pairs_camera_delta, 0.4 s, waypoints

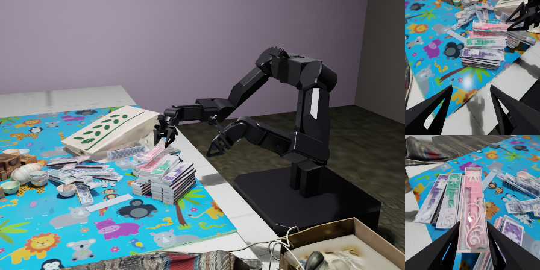R -191 46 1903, -26 82 -50, -94 -11 31, 48. L 37 62 1635, -68 59 44, 29 -33 90, 72. Camera 853, 0 -94 -34

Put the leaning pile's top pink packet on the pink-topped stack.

R: position x=-7 y=+10 z=-15 rotation rx=+0.1 ry=-2.7 rz=-0.3 grip=-13 | L: position x=+0 y=+0 z=+0 rotation rx=+0.0 ry=+0.0 rz=+0.1 grip=+1
